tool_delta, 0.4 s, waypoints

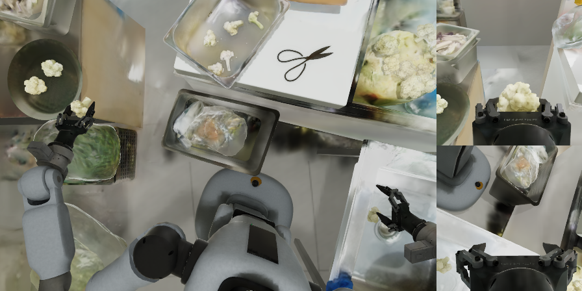R 408 950 -155, -28 90 33, -17 -39 91, 101. L -540 873 158, 9 51 85, 100 -4 -8, 66. Camera 1019, -11 99 2, 99 11 0

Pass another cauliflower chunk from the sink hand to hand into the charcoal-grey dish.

R408374552518489523501 L449359540540489475490
